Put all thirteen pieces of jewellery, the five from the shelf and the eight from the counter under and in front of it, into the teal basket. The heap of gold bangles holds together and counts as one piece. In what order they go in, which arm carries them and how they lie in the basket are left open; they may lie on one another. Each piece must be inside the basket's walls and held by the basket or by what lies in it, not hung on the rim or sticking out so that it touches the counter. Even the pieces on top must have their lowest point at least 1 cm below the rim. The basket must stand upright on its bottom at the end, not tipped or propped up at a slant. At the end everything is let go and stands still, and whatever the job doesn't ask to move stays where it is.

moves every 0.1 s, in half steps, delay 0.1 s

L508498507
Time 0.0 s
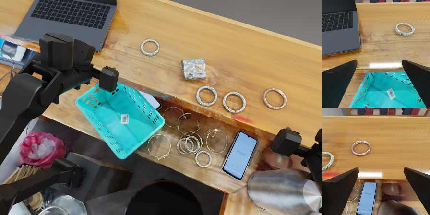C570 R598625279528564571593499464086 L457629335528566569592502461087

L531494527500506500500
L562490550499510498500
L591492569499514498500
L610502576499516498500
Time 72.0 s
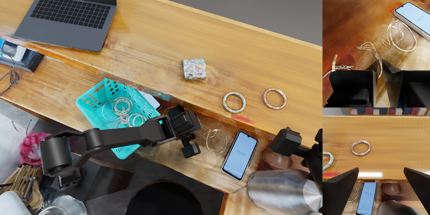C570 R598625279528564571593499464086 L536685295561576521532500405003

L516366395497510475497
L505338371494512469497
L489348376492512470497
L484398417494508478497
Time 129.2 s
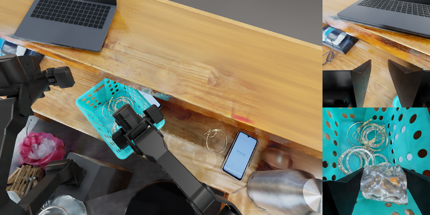C570 R479677302478584550580486559063 L410641336489561579599499514031

hold
hold
hold
R500498500500500500523
R500494500500500500523
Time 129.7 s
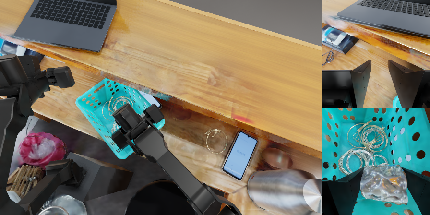C570 R479677303478584550580486559064 L410641336489561579599499514031

R502498499500500500522
hold
hold
hold
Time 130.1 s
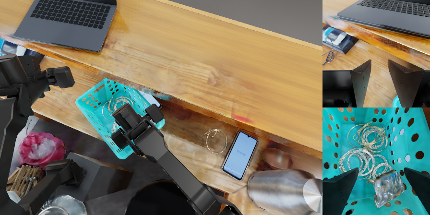C570 R479676303477584550580486559086 L410641336489561579599499514031

hold
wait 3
R505492496
R516464483500504504500
R535430467503508510500
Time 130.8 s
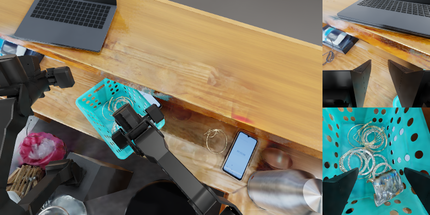C570 R480675302477584550580486559086 L410641336489561579599499514031

R551404449505510515500
R564396436506512517500
R573400425506512517500
R574416422506512517500
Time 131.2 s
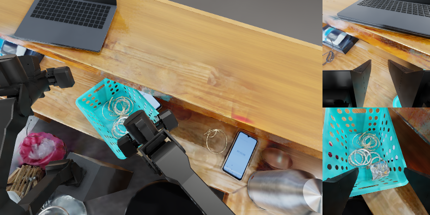C570 R491656292473579555585493553086 L410641336489561579599499514031

R567436428505512515500
R555456443503508512500
R535476463502504508500
R515492484
